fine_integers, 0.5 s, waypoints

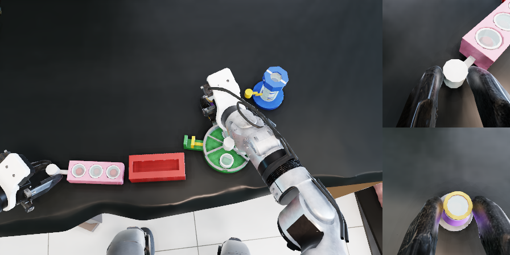R 417 -21 35, 66 39 -65, 50 -87 -2, 25. L 224 288 36, 60 -48 -64, -65 -76 -5, 22. Camera 91 -8 723, 35 3 -94, 9 -100 0
41684,-2126,3495,-25690,-6669,-11817,2535,22387,28795,3567,24607,-9519,11832,2192

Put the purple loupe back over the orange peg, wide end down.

41625,-2079,3704,-25677,-6644,-11801,4236,22361,28796,3547,24612,-9517,11822,0
